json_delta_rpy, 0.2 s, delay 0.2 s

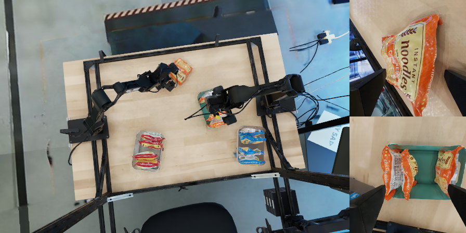R -18 -175 196, -2 9 -100, 98 22 0, 79. L 232 16 37, 34 -61 -71, -35 62 -70, 74. Camera -209 74 1448, 15 -2 -99, -15 -99 0

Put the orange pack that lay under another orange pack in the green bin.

{"right": {"grip": 1.00}, "left": {"position": {"x": -0.3, "y": 0.0, "z": 0.0}, "rotation": {"roll": 0.0, "pitch": 0.4, "yaw": 0.0}, "grip": 1.00}}
